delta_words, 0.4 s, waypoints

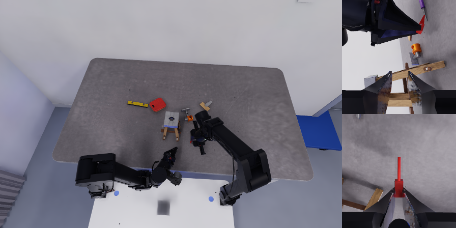R 113 909 363, -31 95 7, 18 13 -97, 9. L 22 862 301, 53 17 83, -14 98 -11, 20. Camera 973, 0 86 50, 100 0 0

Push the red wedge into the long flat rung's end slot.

R left 20 up 28 away 12 cw 9 tipleft 16 close 9 L right 0 tipaway 0 open 1
